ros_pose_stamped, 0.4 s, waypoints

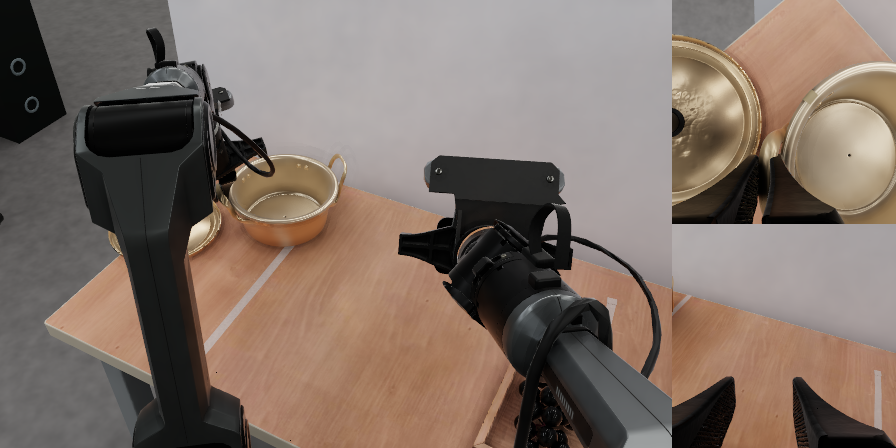R 310 10 194, 77 25 -59, 33 -94 4, 37. L 352 402 81, 33 15 -93, 74 -65 15, 8. Camera -193 -101 651, 65 37 -66, 49 -87 0
right_pose: {position: {x: 0.3100, y: 0.0100, z: 0.1937}, orientation: {x: -0.876, y: -0.160, z: -0.451, w: 0.058}}
right_gripper: {position: 0.0367}
left_pose: {position: {x: 0.3523, y: 0.4024, z: 0.0807}, orientation: {x: 0.890, y: 0.416, z: 0.184, w: 0.000}}
left_gripper: {position: 0.0084}

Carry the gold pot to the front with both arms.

right_pose: {position: {x: 0.3563, y: 0.0679, z: 0.1944}, orientation: {x: -0.879, y: -0.180, z: -0.438, w: 0.046}}
right_gripper: {position: 0.0361}
left_pose: {position: {x: 0.3608, y: 0.4072, z: 0.0807}, orientation: {x: 0.914, y: 0.361, z: 0.182, w: 0.021}}
left_gripper: {position: 0.0000}
